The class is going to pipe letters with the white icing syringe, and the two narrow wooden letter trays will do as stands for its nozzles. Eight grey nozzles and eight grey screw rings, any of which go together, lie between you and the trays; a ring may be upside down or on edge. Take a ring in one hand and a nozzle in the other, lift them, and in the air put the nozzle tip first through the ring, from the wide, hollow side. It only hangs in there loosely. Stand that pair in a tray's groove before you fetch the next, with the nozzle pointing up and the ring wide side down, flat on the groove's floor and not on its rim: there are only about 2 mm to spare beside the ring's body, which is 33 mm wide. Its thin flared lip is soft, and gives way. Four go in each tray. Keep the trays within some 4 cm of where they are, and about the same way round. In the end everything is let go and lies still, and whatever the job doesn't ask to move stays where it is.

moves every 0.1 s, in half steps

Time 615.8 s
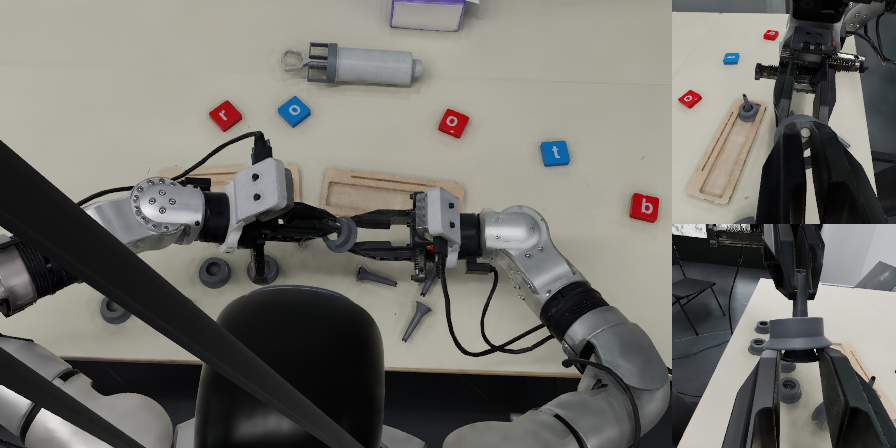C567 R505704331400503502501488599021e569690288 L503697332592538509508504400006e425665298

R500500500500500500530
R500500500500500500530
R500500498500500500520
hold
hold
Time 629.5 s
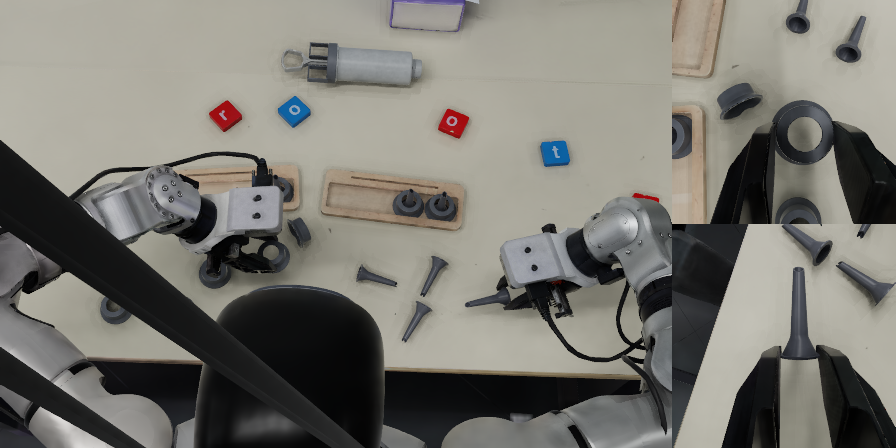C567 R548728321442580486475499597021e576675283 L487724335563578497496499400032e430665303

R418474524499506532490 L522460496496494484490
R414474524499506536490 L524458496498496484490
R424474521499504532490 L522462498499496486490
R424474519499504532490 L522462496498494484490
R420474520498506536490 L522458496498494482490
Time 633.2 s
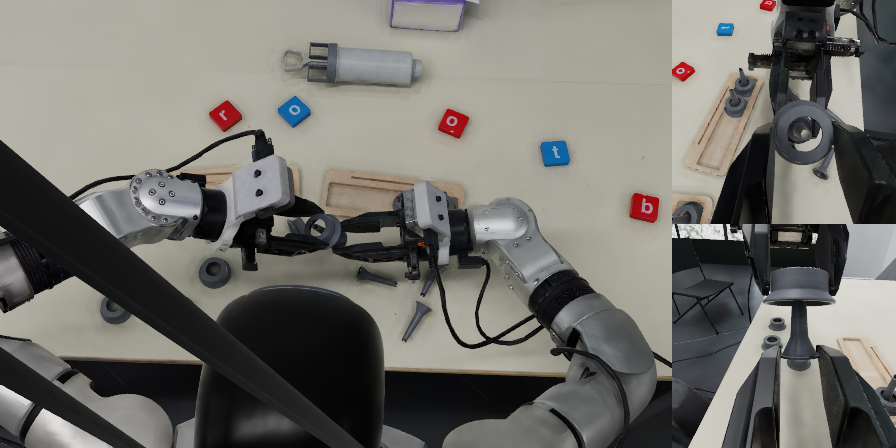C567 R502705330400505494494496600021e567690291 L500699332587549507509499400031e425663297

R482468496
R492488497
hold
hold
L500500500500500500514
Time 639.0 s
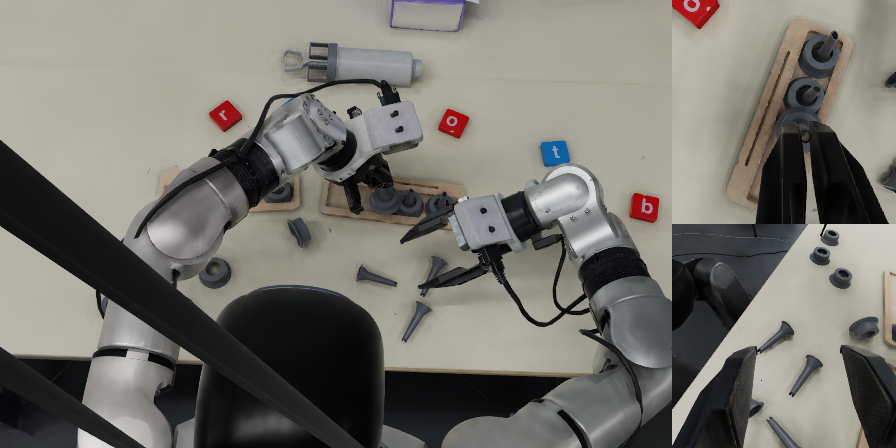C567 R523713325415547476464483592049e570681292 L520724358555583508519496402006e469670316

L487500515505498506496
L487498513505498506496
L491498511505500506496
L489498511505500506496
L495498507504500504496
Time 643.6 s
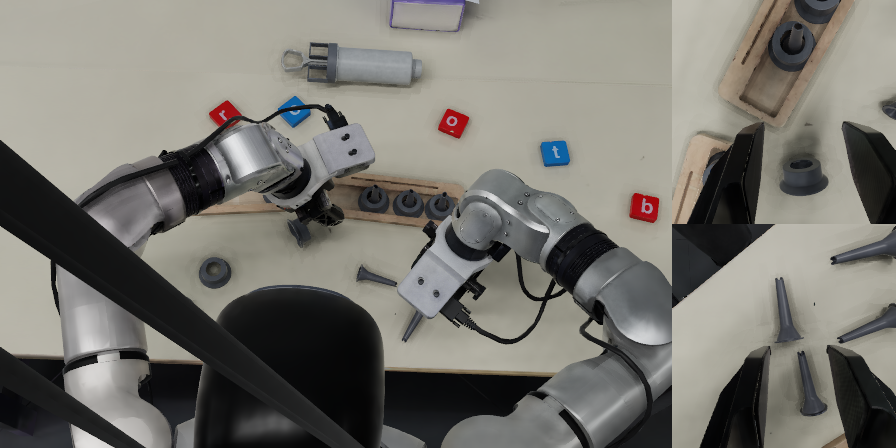C567 R529730321473594480423491563033e569672295 L503727352541590514535499406045e455666316

R502510498512486479500 L466506481497488508500
R502508500509490485500 L479504486496494504500
R500508498507490487500 L483504488496494504500
R500506498507490487500 L481502492498494504500
R500504500507490487500 L481502490498494504500
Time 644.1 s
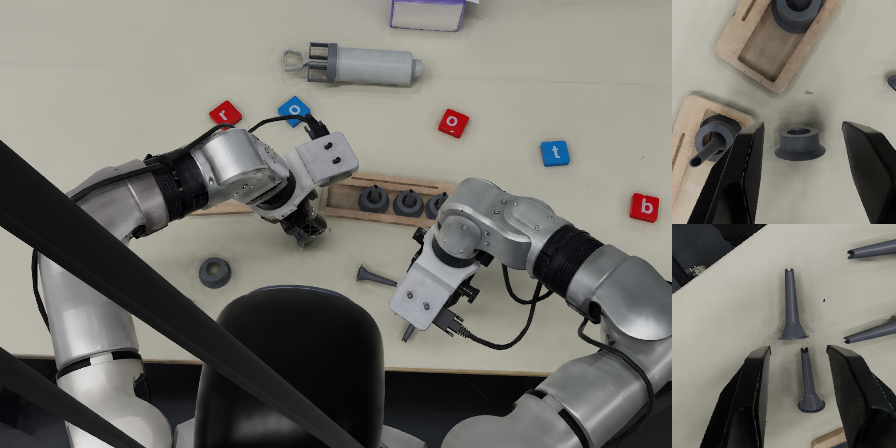C567 R529732321486598485417497556033e568671296 L496728349535593515542499409045e451666315

R502504500507492487500 L483502490498494504500
R500504498505492489500 L485502489498494504500
R500504498505492489500 L485502491498494504500
R500504500505492489500 L487502493
R500504500505494493500 L491500495
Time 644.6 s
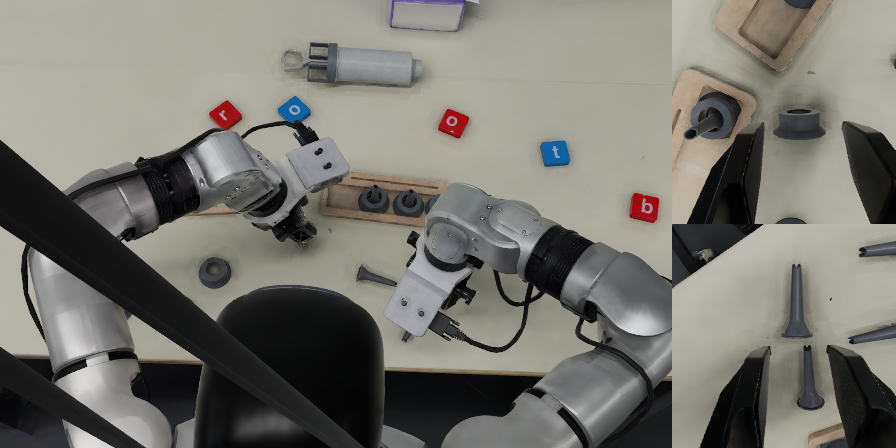C567 R529732320493599488415501553033e568670297 L493729348532594515545499411045e449665315

R500504500504496496500 L496500496
hold
hold
hold
hold
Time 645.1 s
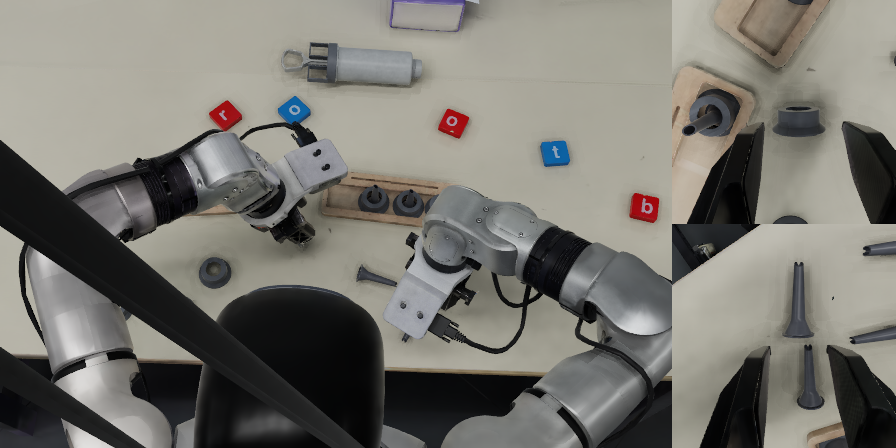C567 R530732320495599489414501552033e568670297 L493729347532594515545499411045e449666315

hold
hold
hold
R498512500 L498514502
R498522500 L498526502
R500526502500502500500 L500530504
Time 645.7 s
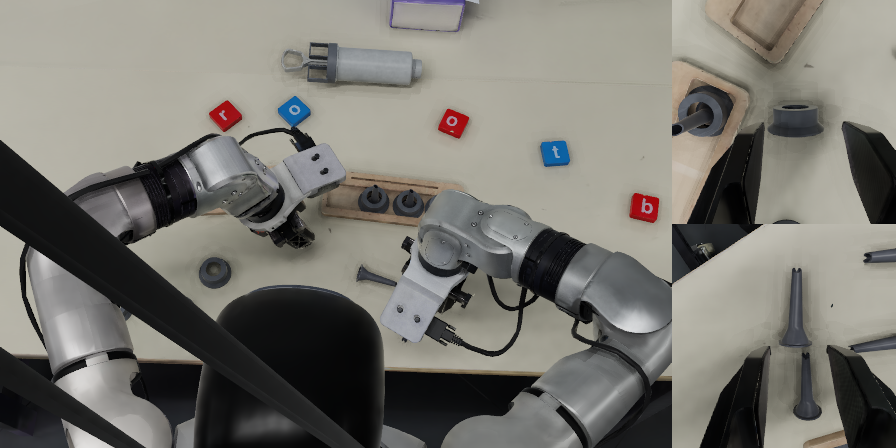C567 R529735320494599489414501551033e567672297 L493731347532594514546497411045e448667315

R504522502 L501526506
R504518502 L501522506
R502516502 L501520506
R502516502 L499518506
R502516502500504500500 L499518506
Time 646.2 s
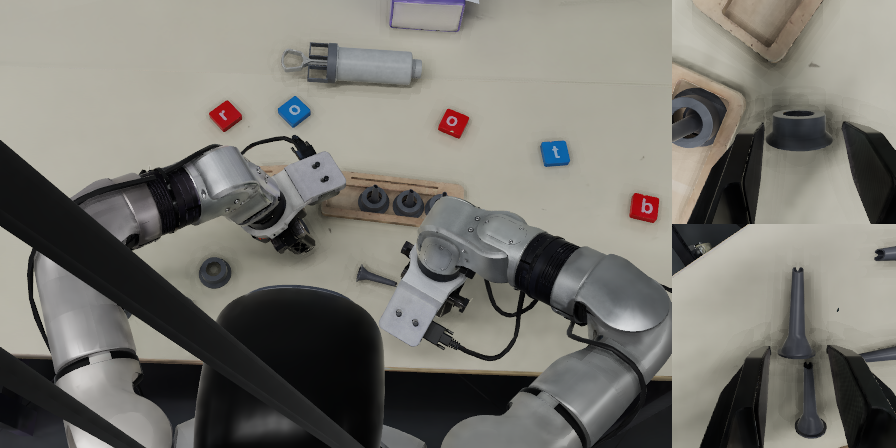C567 R529738320494599489414501551033e567673298 L493736347532594514546498411045e449670315

R504514502 L500518504
R502510502 L500514504
R502506502 L500506504
R502504500 L500502504
hold
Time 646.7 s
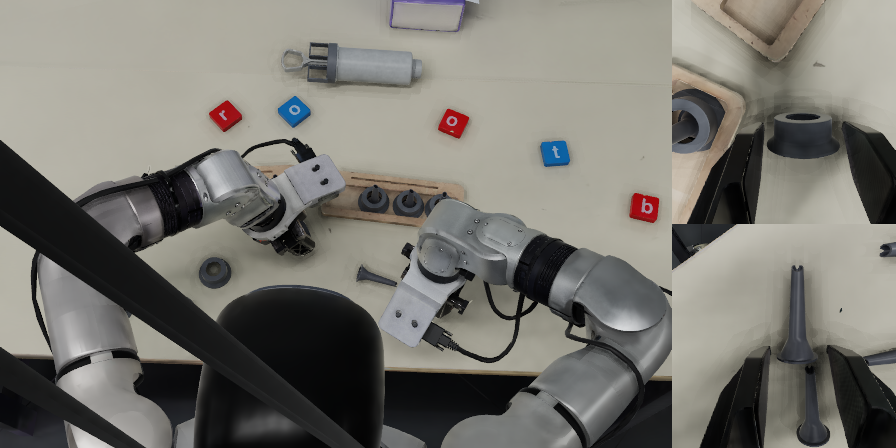C567 R529740320494599489415501552033e566674298 L493738347532594514546498411045e449671315

hold
hold
hold
hold
hold
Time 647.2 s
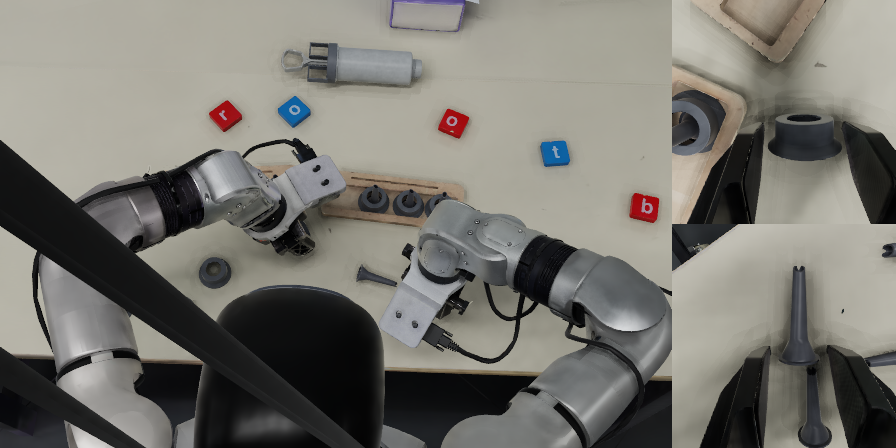C567 R529740320494599489415501553033e566674298 L493738347532594515545499411045e449671315

hold
R500500500500500500477 L500500500500500500476
R500500500500500500477 L500500500500500500476
R500500500500500500487 L500500500500500500486
R500500500500500500490 L500500500500500500490
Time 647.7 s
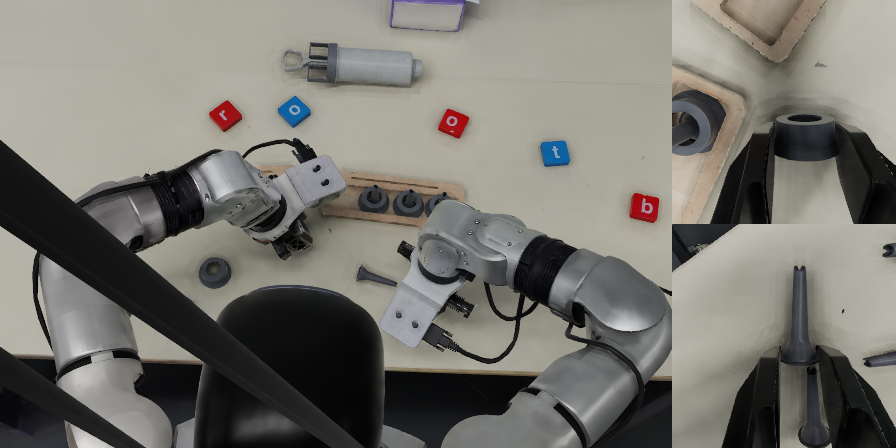C567 R529740320494599489415501553021e566674298 L493738348532594515545499411032e449671315

R500500502500500500490 L500500500500500500490
R500500500500500500490 L500500500500500500490
R492470501496500502490 L499466494502500496490
R484440500495502507490 L499432488501500492490
R464432499488506519490 L501416470504504480490
R449442495481508532490 L506422455507510467490
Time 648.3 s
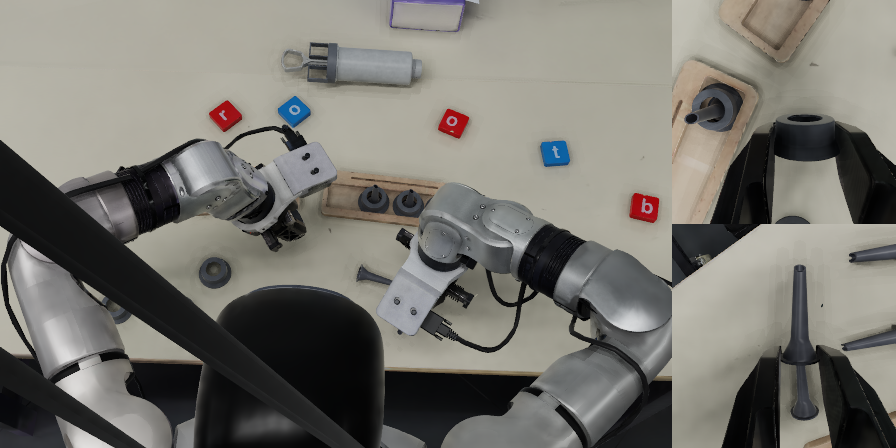C567 R526732320489598484416499555021e567672298 L491727346537591519545500411032e443666312

R459466496482506526490 L508450463505510473490
R458466500483508528490 L518450460507512469490
R450464499479508532490 L514442456511512465490
R442458500476510539490 L506430453514512458490
R442456500474512539490 L513428450516516456490
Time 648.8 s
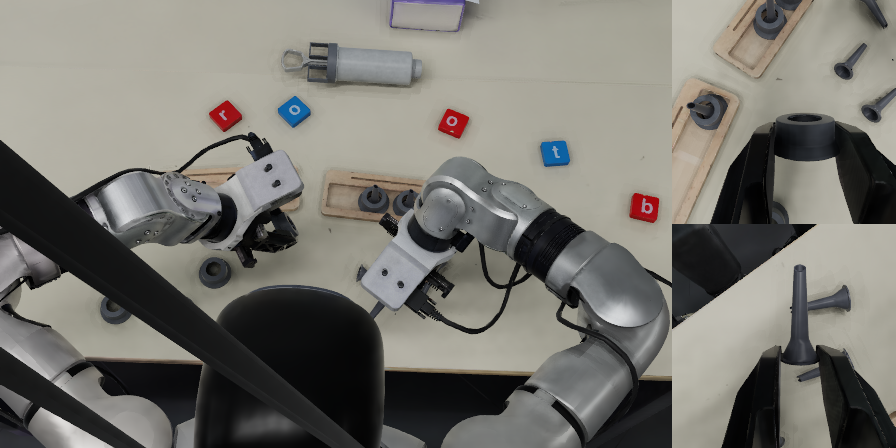C567 R518726320469591472421492560021e565673299 L490716340557579523541497409032e430663303

R444456499474512539490 L514430454516516456490e447504435
R444458501474512541490 L512430457518516456490
R448458501474512541490 L512430459518516456490
R450458503474512541490 L510428461520516456490
R452458503476514541490 L508434461518516456490
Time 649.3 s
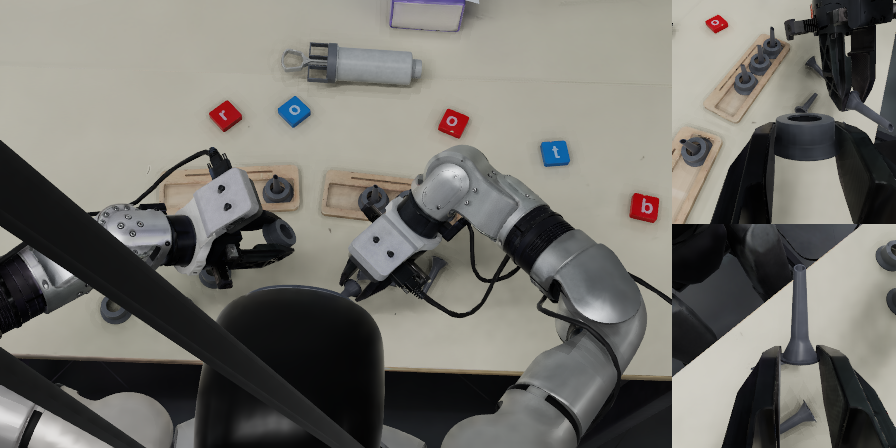C567 R506718319441569458431485571021e562678301 L490702331582551525531496405032e420662287

R454458502476514541490 L506438463518514456490
R458458502478516542490 L507440465518514456490
R458458504478516542490 L503446466518514456490
R460460504480518542490e498516496 L501450468516512456490
R462462506482518540490e498516496 L499454470516512458490
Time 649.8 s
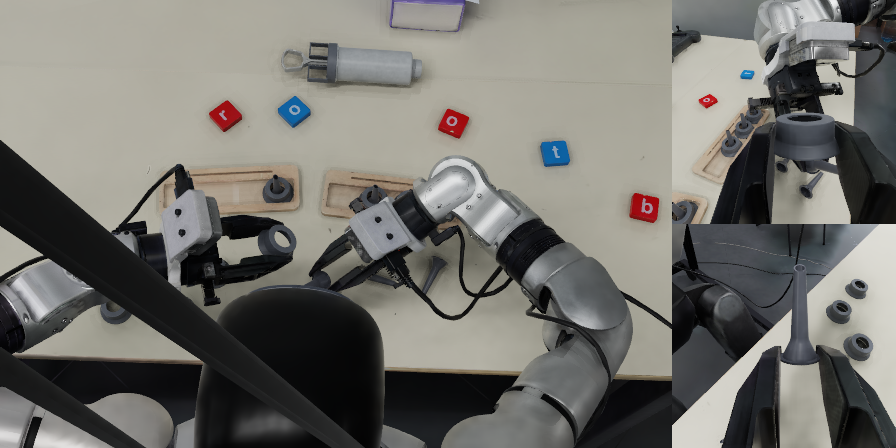C567 R498712319421544456445481581021e560683301 L491691325595522521522501402032e418661281

R476474502487512527490 L498470482509506473490
R478478502485512528490 L497480486509506471490
R478474502485512532490 L497488486509508469490
R480476502489510527490 L495492490508506475490
R482474506491512527490 L495498494510506475490
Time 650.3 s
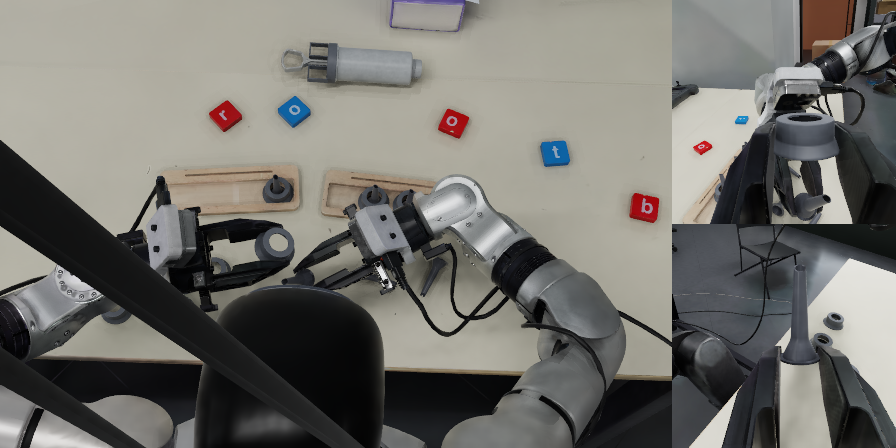C567 R494709319410521461458482589021e560689299 L491686322599496516516506401032e418666283

R482474506489512527490 L498506496507506473490
R484476504487512527490 L496510496507506473490
R484474504485512532490 L494508499511504471490
R486474503483516536490 L494508499513506465490
R486476505482518540490 L494508499514508460490
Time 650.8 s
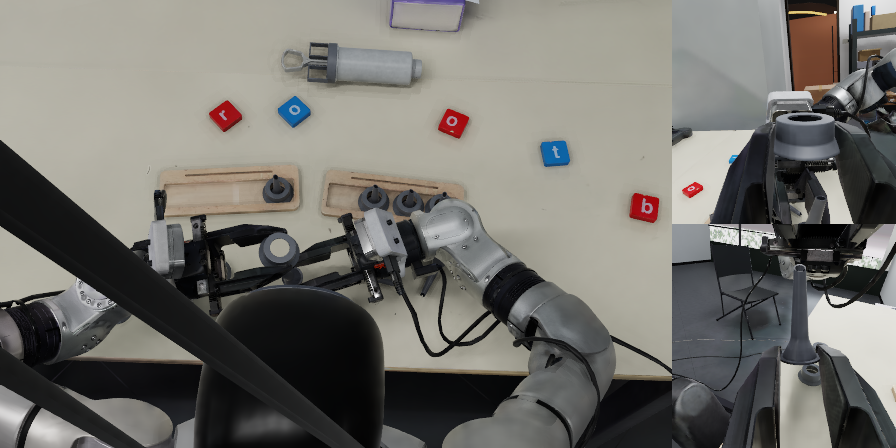C567 R491706320405497470471487595021e559694296 L492687321595471507511511401032e420678289

R491476507480518542490 L490506501514508460490
R495480507489512529490 L488500505510502475490e516550502
R501484506497506514490 L489498507503498490490e503524492
R500486504 L492498505
R500490502
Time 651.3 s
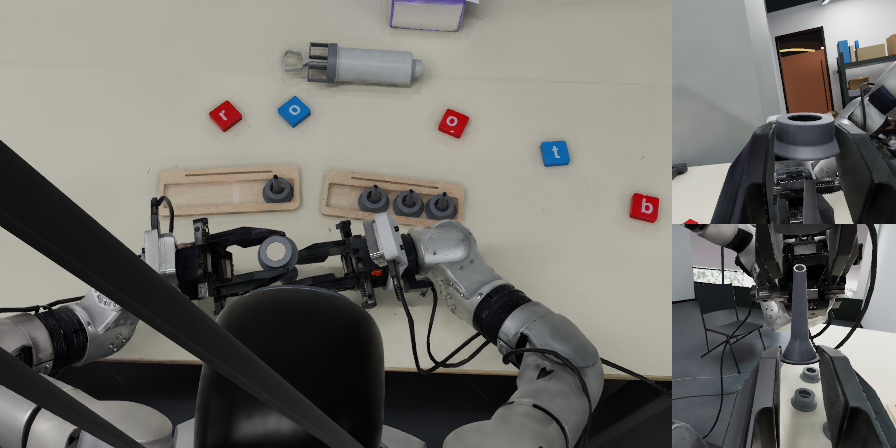C567 R490705320404482477479490597021e557699294 L491688321591458501509517402032e423687291

R500490502
R500490502 L498502502494498499490
R498492500
R498494500
R500496498
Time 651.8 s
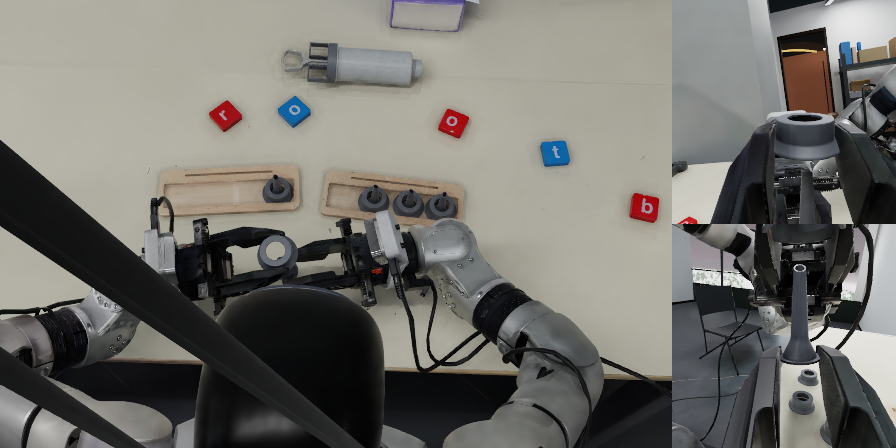C567 R490704321405481477479489597021e557699294 L491688321591458503510515402032e423688291

hold
hold
hold
hold
R498494500
R498486500
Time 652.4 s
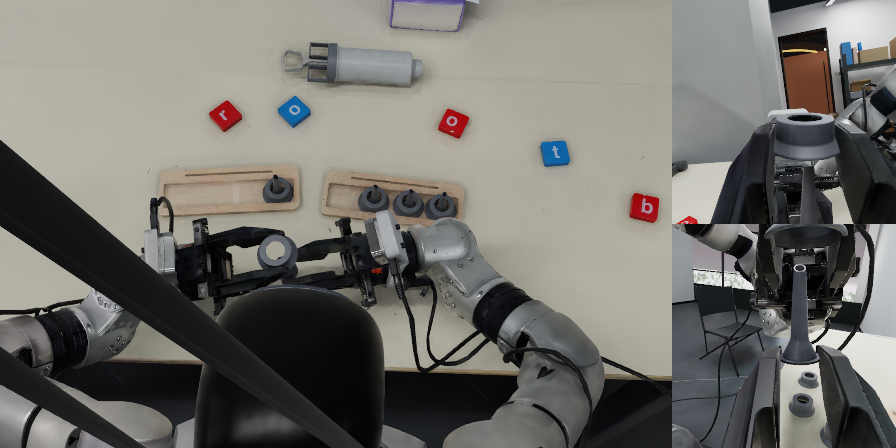C567 R490703320405480477479489597021e558698294 L491688321591458503510515402032e423688291

R496472498
R496460496
R495452492
R493450493
R495466494
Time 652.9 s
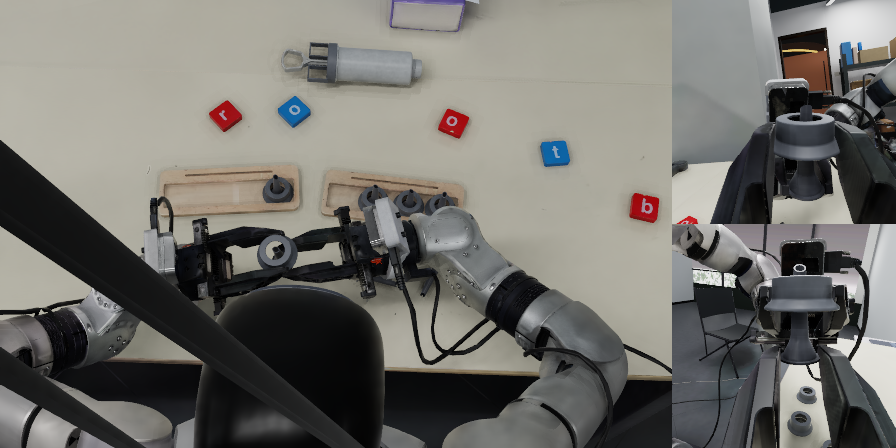C567 R489695320405481477479488597021e562694294 L491688321591458503510515402032e423688291

R496484496
hold
hold
hold
hold
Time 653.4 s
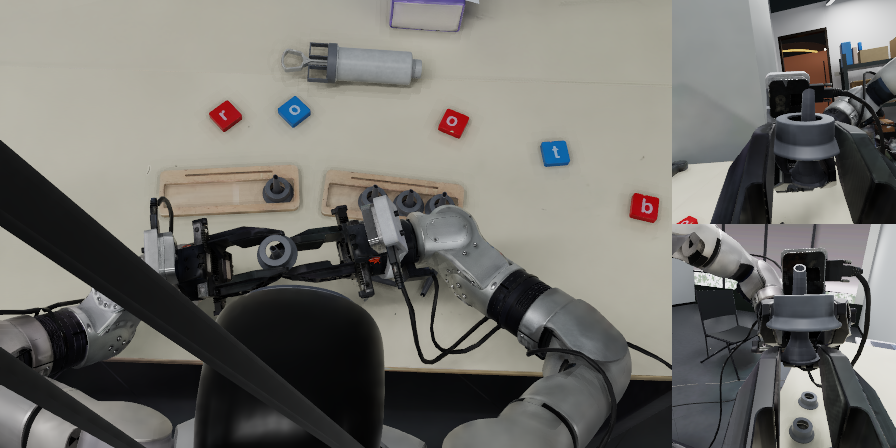C567 R489693319405480477478489597021e562693294 L491688321591458503510515402032e423688291

L500500500500500500518
L500500500500500500518
L500500498500500500512
hold
hold
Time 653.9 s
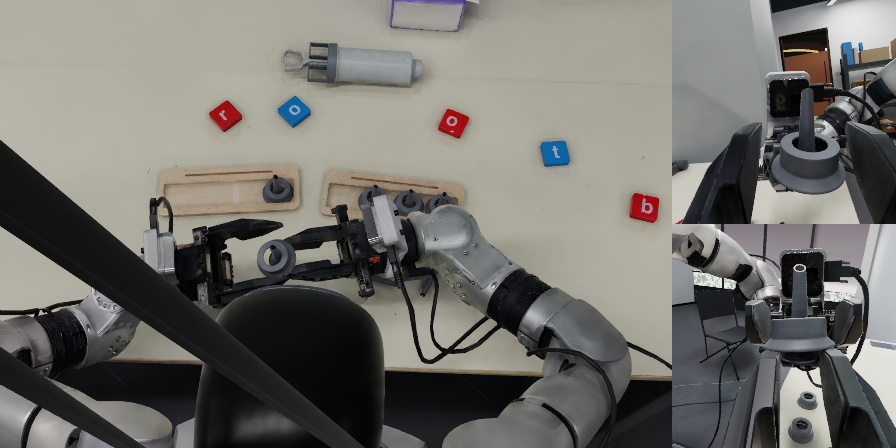C567 R489693319405480477479489597021e562693294 L491688322591458504510514402048e423688290

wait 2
L472512501
L446524503
L451520509
R508492501 L470512523499496510500
R516486502 L483510534498498524500
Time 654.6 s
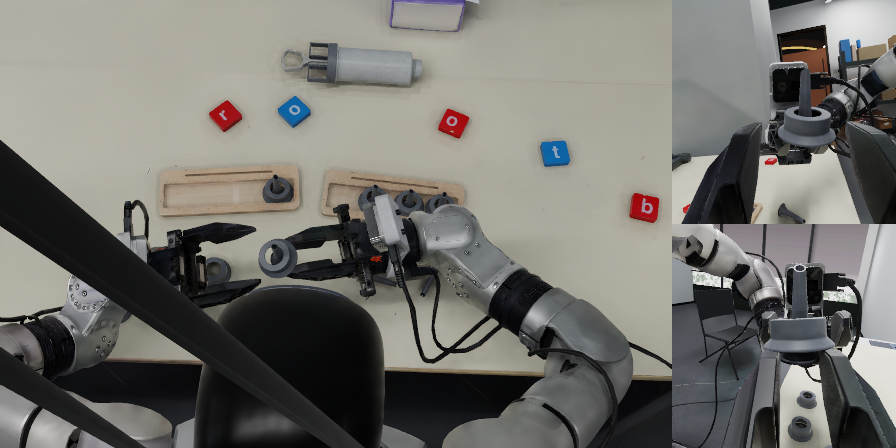C567 R490692320404481477479489597021e563692294 L483691323592461503509515402048e422686289

R531472507497504494490 L508512545496500537500
R541460510497508490490 L531514549492500543500
R554456515497510488490 L548522542491500547500
R558456518497510490490 L553530533489502549500
R561474526497512490490 L553530527489502549500
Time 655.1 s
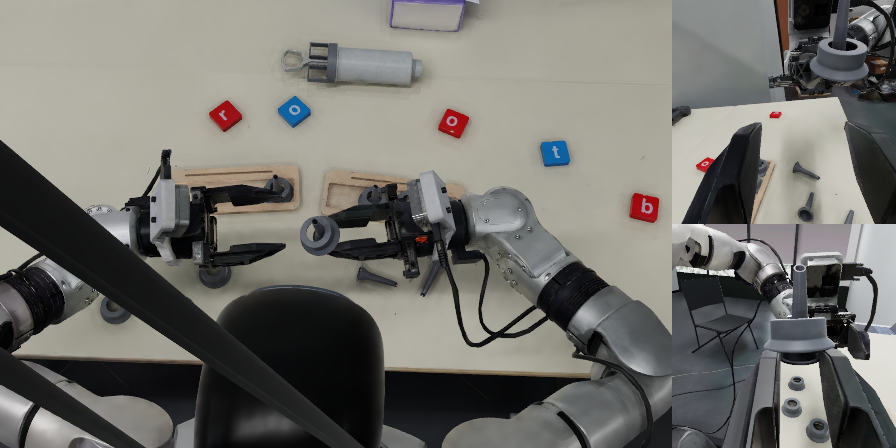C567 R500686323402488484485492599021e571683290 L490692332599488504505513401048e422678293

R559492530495512490490 L549528525491500549500
R552520535497512490490 L544528520491500549500
R546540540497514488490 L542528518491500549500
R530560537499514488490 L538526514491500547500
R519578532497514486490 L533524511491500547500
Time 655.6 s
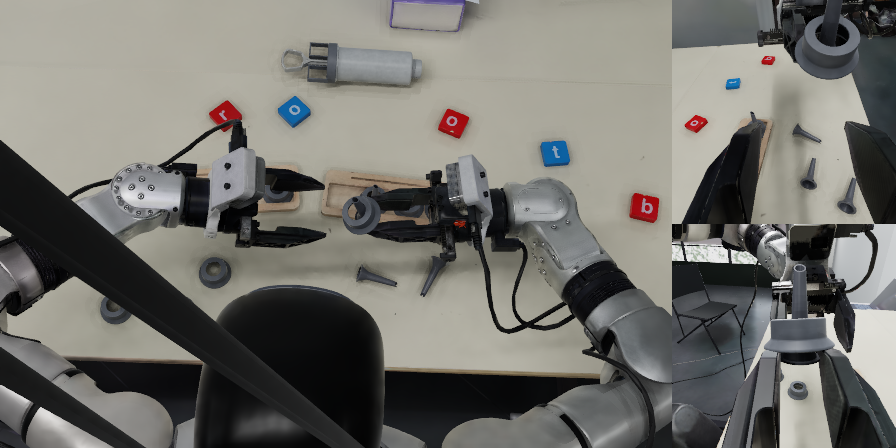C567 R510692330400496494495496600021e572682289 L501697336596527501499508400048e426670299

R510560519497510490490 L519518508495500533500
R506556516499510490490 L513514507495498529500e516492517
R499556514499508490490 L513510509495500529500e518492518
R497560514499508490490 L517500508499500528500
R501540510499506492490e492522499 L511496509502500518500
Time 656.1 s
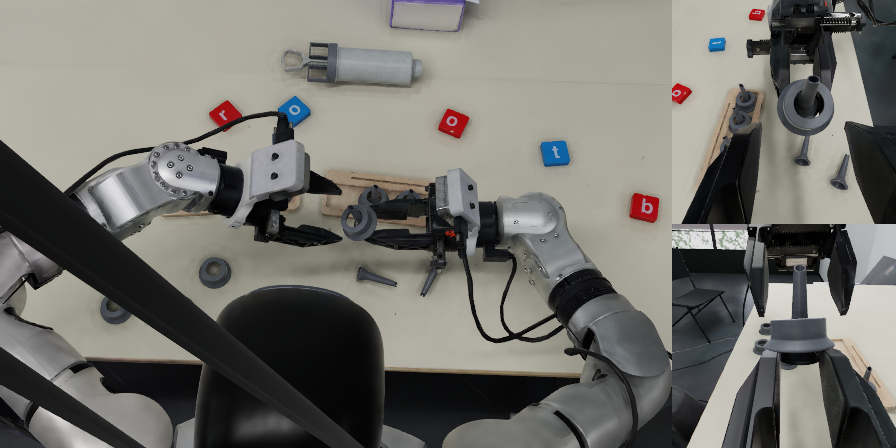C567 R510702333400502500500497600021e569687290 L505699336588547499497503400048e429667303

R501534506499506492490e494520497 L505498510499498514500
R499530508499506494490 L507496507499500512500
R497528508499506494490 L505494508501500512500
R499526508499504494490 L503496508499498510500
R501522506 L505496506499500510500
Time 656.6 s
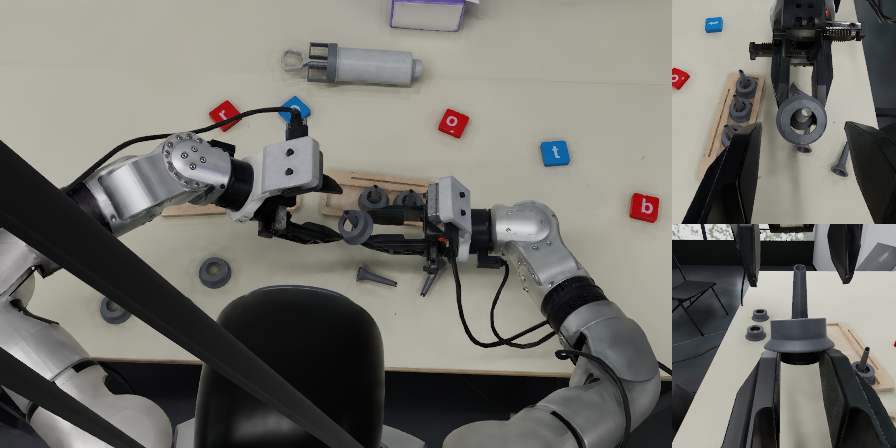C567 R509709335400506504504498600021e568691290 L505700337582557499497502400048e432664305

R498524504500502496490 L507494505499500508500
R500524502500504496490 L505494506499500508500
R500524500 L505494506499498506500
R500520500 L505494506500498504500
R500514500 L505492506
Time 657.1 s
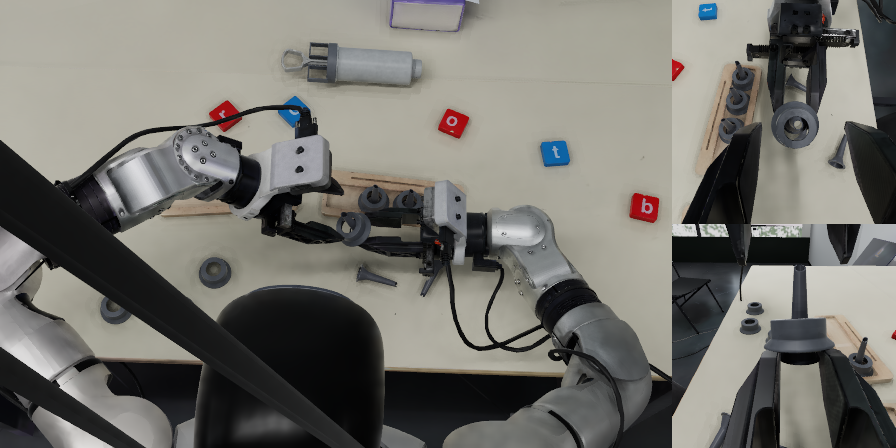C567 R508712336400507506506497600021e566692290 L505701337578562498496501400048e433663306

R500510500 L505492506
R500508498 L507490505
R500508498 L507490505
R500508498 L503492506
R500508498 L502494502
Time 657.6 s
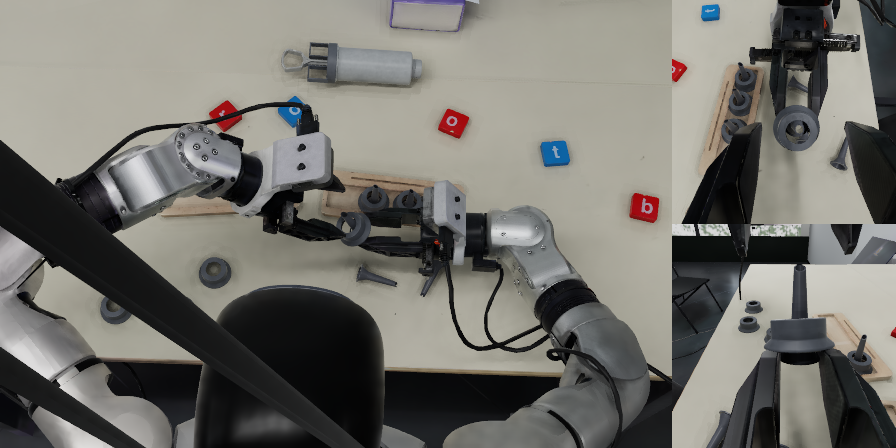C567 R508713336400507506506498600021e566693290 L506700337578562498497501400048e434663306

R500504496 L502496502
hold
hold
hold
hold
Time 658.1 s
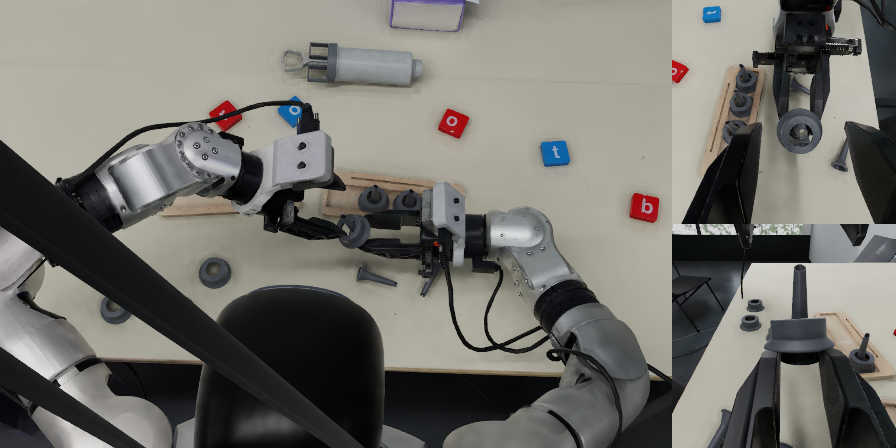C567 R508713336400508505505498600021e566693290 L506700338579562498497501400048e434663306

L502510500500502500481
L504518498500500500481
L504522500500500500489
L500518500
L502518498
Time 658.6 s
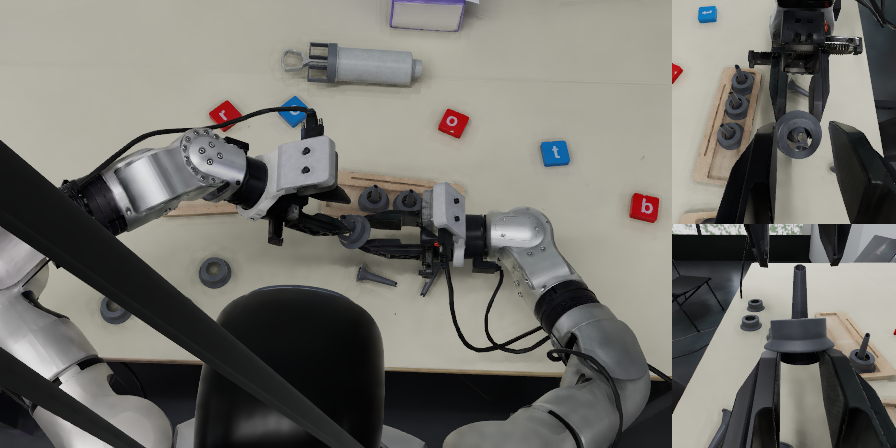C567 R508713335400508505505498600021e566693290 L507702337579561497496500400029e434664307

L502520502
L502522500
L502522502
L500518502
L500512502
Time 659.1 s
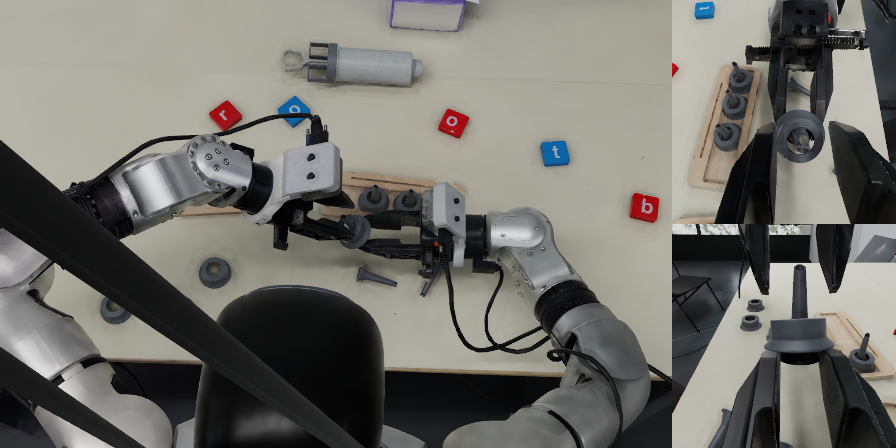C567 R508713335400508505505498600021e566693290 L508705337579561497496500400029e435665308

L498508500
L498508500
L498506500
L498506498
L498506498
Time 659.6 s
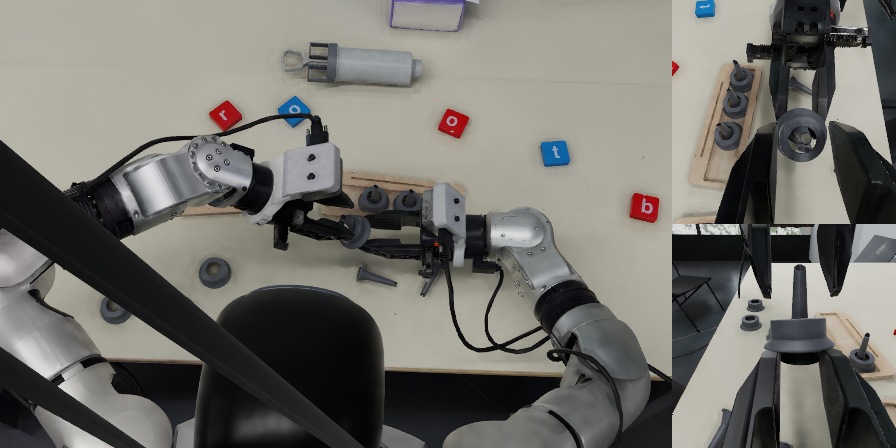C567 R508713335400508505505498600021e566693290 L508705337579561498497501400029e435666308

L498504500
hold
hold
hold
L500500500500500500472
